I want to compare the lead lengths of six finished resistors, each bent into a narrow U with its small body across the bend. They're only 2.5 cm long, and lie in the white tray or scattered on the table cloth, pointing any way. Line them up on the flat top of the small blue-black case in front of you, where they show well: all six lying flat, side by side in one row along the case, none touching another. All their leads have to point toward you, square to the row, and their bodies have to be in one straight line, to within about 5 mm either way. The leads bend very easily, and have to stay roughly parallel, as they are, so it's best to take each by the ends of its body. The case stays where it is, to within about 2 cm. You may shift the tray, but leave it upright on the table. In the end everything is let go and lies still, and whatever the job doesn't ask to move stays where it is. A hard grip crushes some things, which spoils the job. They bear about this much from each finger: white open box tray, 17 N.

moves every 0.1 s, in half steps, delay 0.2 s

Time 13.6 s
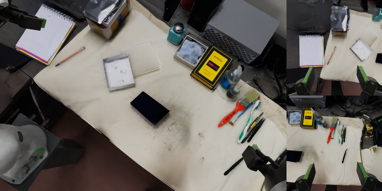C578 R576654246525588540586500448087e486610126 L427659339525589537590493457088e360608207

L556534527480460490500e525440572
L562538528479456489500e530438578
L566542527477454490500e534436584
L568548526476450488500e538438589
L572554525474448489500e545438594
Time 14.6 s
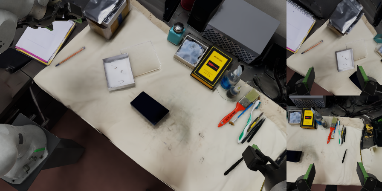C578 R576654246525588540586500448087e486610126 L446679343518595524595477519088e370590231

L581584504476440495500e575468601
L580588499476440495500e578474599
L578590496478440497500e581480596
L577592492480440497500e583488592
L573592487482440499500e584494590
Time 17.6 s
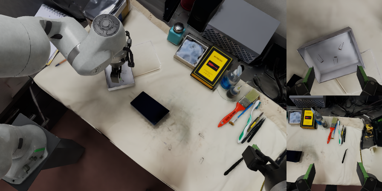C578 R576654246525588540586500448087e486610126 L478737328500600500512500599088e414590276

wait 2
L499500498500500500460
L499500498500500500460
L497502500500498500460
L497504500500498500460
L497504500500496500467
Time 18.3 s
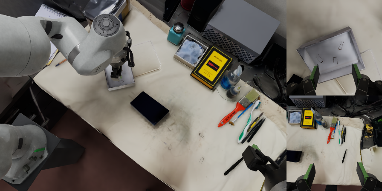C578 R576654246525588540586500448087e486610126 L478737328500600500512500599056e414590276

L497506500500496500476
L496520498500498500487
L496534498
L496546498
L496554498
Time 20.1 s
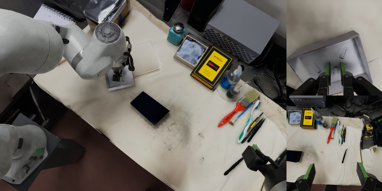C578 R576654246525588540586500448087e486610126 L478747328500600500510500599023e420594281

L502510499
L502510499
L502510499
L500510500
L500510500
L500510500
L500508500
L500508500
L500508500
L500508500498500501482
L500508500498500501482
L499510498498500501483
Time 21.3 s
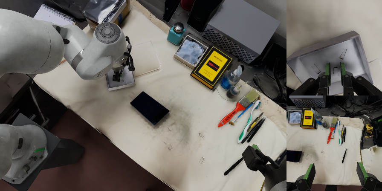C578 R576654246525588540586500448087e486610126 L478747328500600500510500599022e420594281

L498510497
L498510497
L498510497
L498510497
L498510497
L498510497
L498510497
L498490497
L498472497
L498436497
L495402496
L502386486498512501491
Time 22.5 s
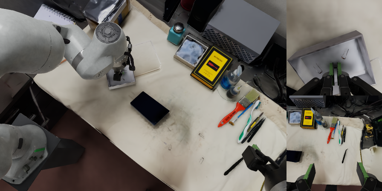C578 R576654246525588540586500448087e486610126 L479747328500600500510500599009e419593280

L503384475500522500491
L515410451500550500491
L525440431501574502491
L537466411500602503491
L543478402500620503491
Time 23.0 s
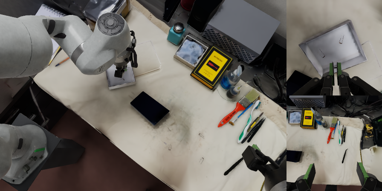C578 R576654246525588540586500448087e486610126 L484733325501600500527499596009e414590274

L547482401501636504491
L548480405502646503491
L545480418502654503491
L540482431502656503491
L527486457504652505491
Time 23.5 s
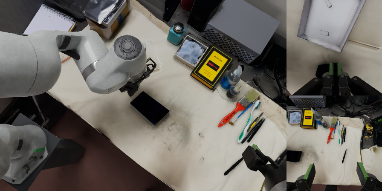C578 R576654246525588540586500448087e486610126 L496733306502600499590499544009e415589270

L516490475505646504491
L502498493505630504491
L495502504505618504491
L491504512505590504491
L491506514505568504491
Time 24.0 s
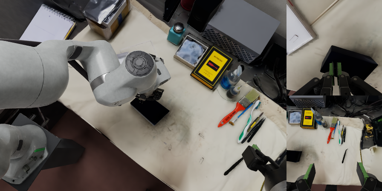C578 R576654246525588540586500448087e486610126 L501733298502600498591497458009e417590269

L494502515505542504491
L495500514505526504491
L498496514504516502491
L498494514504512502491
L497494515506512501491
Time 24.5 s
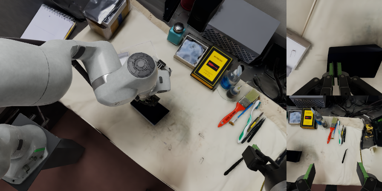C578 R576654246525588540586500448087e486610126 L500735298500600498578498437009e419590271

L495496514506510501491
L495496514506510501491
L495496514506508501491
L495498514506508501491
L495498514506508501491
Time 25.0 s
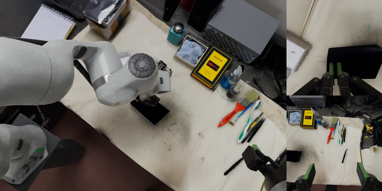C578 R576654246525588540586500448087e486610126 L500736298500600498577499436009e420591271

L494496515506508501491
L494494515506508501491
L494492515506508501491
L494490515504506499491
L494490515504506499491
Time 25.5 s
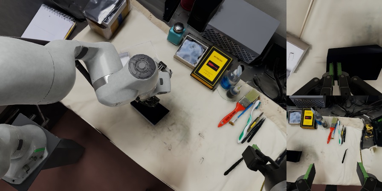C578 R576654246525588540586500448087e486610126 L500737298500600498576499436009e420591272

L494490512503506500491
L495492506
L497492502
L497492500
L499492498
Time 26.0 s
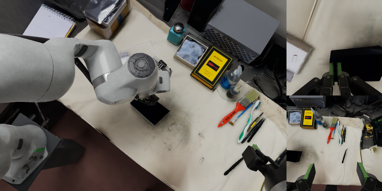C578 R576654246525588540586500448087e486610126 L500737300500600500575499434009e420591272

L497492500
L497494500
L494494499
L494498499
L493498498
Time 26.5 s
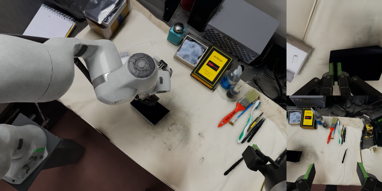C578 R576654246525588540586500448087e486610126 L500736300501600500574499433009e419591272

L496500498
L496500498
hold
hold
L499506498
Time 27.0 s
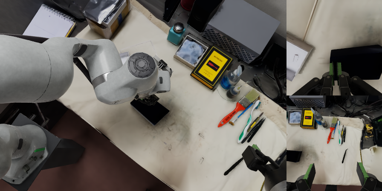C578 R576654246525588540586500448087e486610126 L499736300500600500574500433009e419591272

L500508500
L500510500
L500512500
L500512500500500500514
L501512502
L503510500
L503510500502500499495
L504510502502500499490
L504510502502500499490
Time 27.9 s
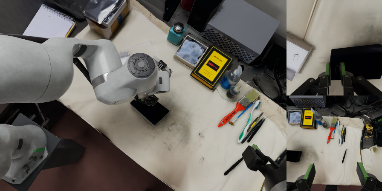C578 R576654246525588540586500448087e486610126 L499736300500600500574500433022e419591272

L504510502
L504508502
L506508501
L506508501
L504506502
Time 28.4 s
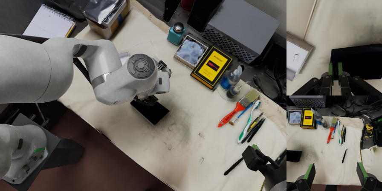C578 R576654246525588540586500448087e486610126 L499737300500600500574500432012e419591272

L503504500
hold
L503490500
L503480500
L503462500
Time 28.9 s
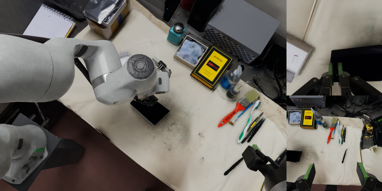C578 R576654246525588540586500448087e486610126 L499738300500600500574500433012e420591272

L503442500
L488434514498514501511
L469432526498530501511
L441444555497562502510
L441460551496556501500
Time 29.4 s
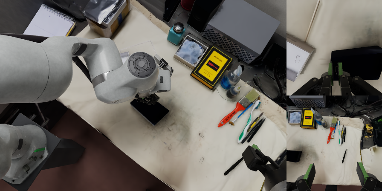C578 R576654246525588540586500448087e486610126 L500733302501600502571501429023e417590271

L421474565494570502500
L436482541494554502500
L428488550494572502500
L441488538496562501500
L429492555496580501500
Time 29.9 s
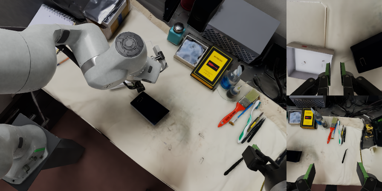C578 R576654246525588540586500448087e486610126 L491730314500600502541502409023e413589271

L438490545496566498500
L431502558496584498500
L427514566496598498500
L439524552496592498500
L457532536498576497500
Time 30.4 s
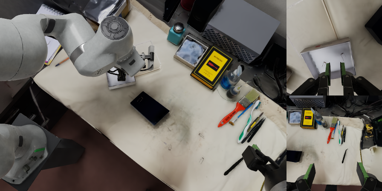C578 R576654246525588540586500448087e486610126 L479732327499600501488501401023e411589274

L480532513498548497500
L494528502497528500500
L499518498497516500500
L500508500499510498500
L501500502499508498500
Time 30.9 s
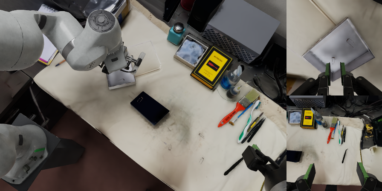C578 R576654246525588540586500448087e486610126 L473738331499600500459500409023e411590278

L501496502499508498500
L498496501499506498500
L498496501499506498500
L498496501
hold
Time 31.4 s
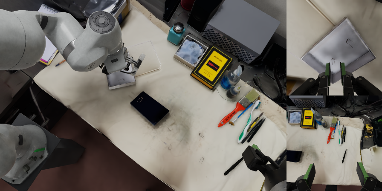C578 R576654246525588540586500448087e486610126 L474738331500600500457500410023e412590278

hold
L503496498
L503496498
L503496498
L503496498
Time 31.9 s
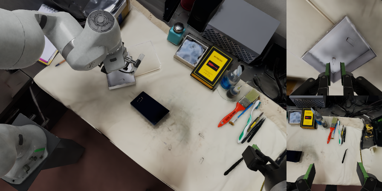C578 R576654246525588540586500448087e486610126 L473738332500600500455500411023e411590279

L502496499
hold
hold
hold
L501500504
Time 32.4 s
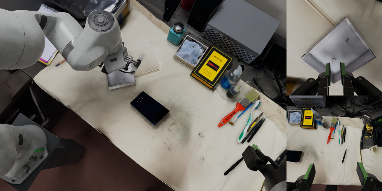C578 R576654246525588540586500448087e486610126 L474738332500600500456500410023e411590279

L502504509
L502516509
L500528507
L499540506
L501552504
L498554504
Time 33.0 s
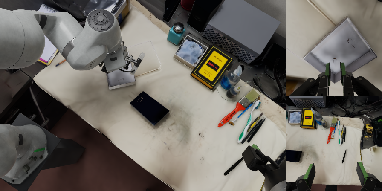C578 R576654246525588540586500448087e486610126 L474738332501600500456501410023e412590279

L498552504
L498544507
L497536510
L499530511
L497526512
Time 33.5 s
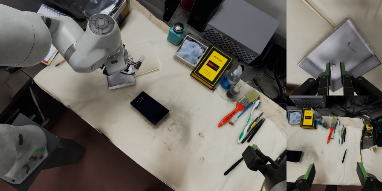C578 R576654246525588540586500448087e486610126 L474744331502600499456500410023e414592282

L497524512
L497524512
L497524512
L497524512
L497522512
L497522512
L497522512
L499520508
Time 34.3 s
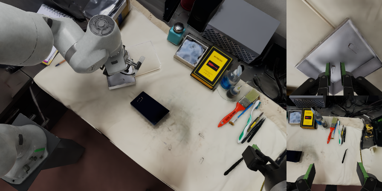C578 R576654246525588540586500448087e486610126 L474745332502600499456500410023e415593284

L501514504
L503508500
L503502498
L502502496
L501502494
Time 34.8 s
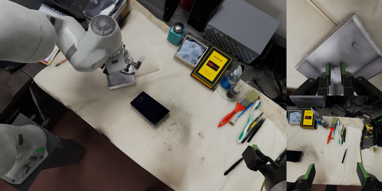C578 R576654246525588540586500448087e486610126 L474747333501600500455500410023e417594286

L501502494
L501502494
L499502496
L499502496
L499502496
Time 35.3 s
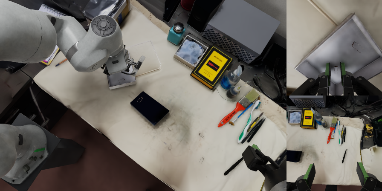C578 R576654246525588540586500448087e486610126 L474747333501600500456500410023e417594286

hold
L498504497
L498508497
L498508497498500501482
L498508497498500501482
L498508497498500501482
L496508498
L496508498
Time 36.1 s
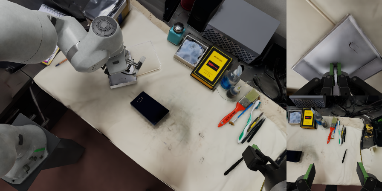C578 R576654246525588540586500448087e486610126 L474747333501600500456500410008e417594285

L496508498
L496508498
L496508498
L496508498
L496508498
L496488498
L496470498
L496436498
L496400498
L509384483500484500492
L522380463499470498492
L544408426500438497492
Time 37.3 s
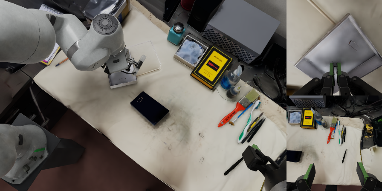C578 R576654246525588540586500448087e486610126 L475742333499600500457500410008e415593282

L538438428499446498492
L552462407498428497492
L532476427496444498492
L544480416496430498492
L534480429496438498492
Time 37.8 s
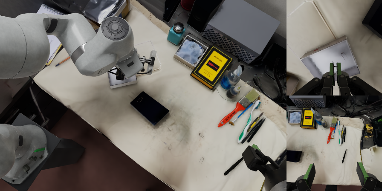C578 R576654246525588540586500448087e486610126 L485733322500600502492502400008e412589274

L550482414496422498492
L543482424496434498492
L556488415496420498492
L543488437494440499492
L555492427494428499492
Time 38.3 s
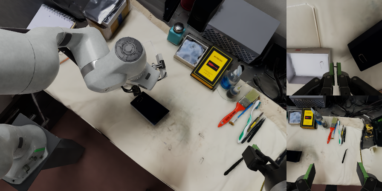C578 R576654246525588540586500448087e486610126 L493733308500600502536502407008e415589271

L544492449494446499492
L540496454496448501492
L534500462496452501492
L525500476496466501492
L516498488496480501492
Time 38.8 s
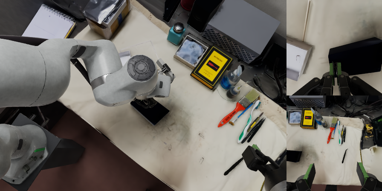C578 R576654246525588540586500448087e486610126 L501734298500600501568501427008e418590270

L509494498497492500492
L506490501
L506490501
L507490502
L507492502
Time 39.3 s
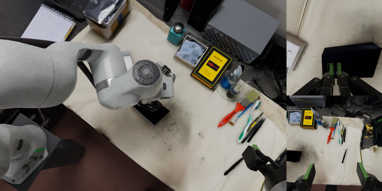C578 R576654246525588540586500448087e486610126 L502736296499600500574501432008e420591271

L507494502
L507494502
L508494504
L508494504
L509492506
L509490506
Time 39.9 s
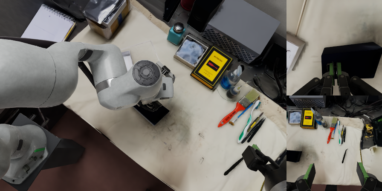C578 R576654246525588540586500448087e486610126 L502737295499600500574501432008e421591271

L509490506
L508488507
L508488507
L506488505
L504490505
L500494503
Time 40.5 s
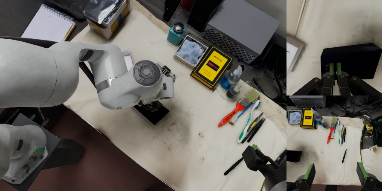C578 R576654246525588540586500448087e486610126 L503737296500600500574500433008e421592271

L497496500
L496496498
L496496495
L496496495
L496496495
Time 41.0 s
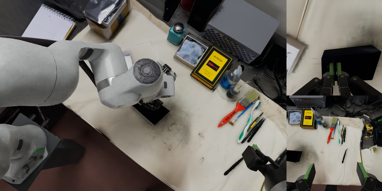C578 R576654246525588540586500448087e486610126 L503736297500600500574500433008e421592272

L496496498
L496496498
L496496498
L496496498
L496496498
L496498498
L493498498
L494500499
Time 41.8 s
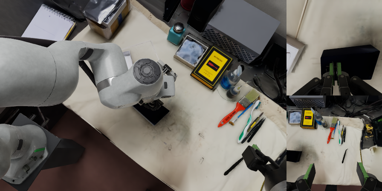C578 R576654246525588540586500448087e486610126 L503736296501600500574500433008e421591272

L496500498
hold
hold
hold
hold
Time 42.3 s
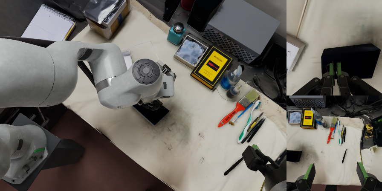C578 R576654246525588540586500448087e486610126 L503736296500600500574500433008e420591271

L501504502500492500492
L503508500500484500492
L503508500500484500492
L504510502501486502492
L504510502500490500514
L504510502500492500505
L504510502500492500505
L504510502501494502500
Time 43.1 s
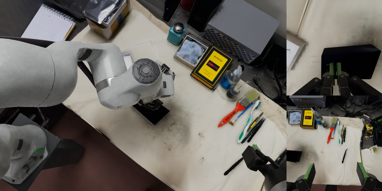C578 R576654246525588540586500448087e486610126 L502736296500600499577499436017e420591271

L504508502
L504508502
L504508502
L505508504
L505506504
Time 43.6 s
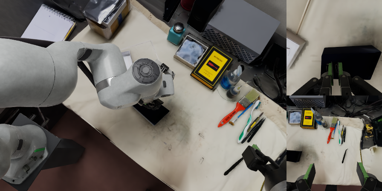C578 R576654246525588540586500448087e486610126 L502736296500600499579500438013e421591271

L508502504
L508500504
L506500505
L502490503
L500482503
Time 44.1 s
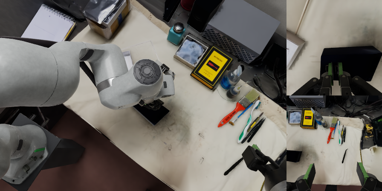C578 R576654246525588540586500448087e486610126 L503737296499600500579500438013e421592272

L498462501
L496446501
L478438517500508500505
L457434533500518500505
L423454567499536498505
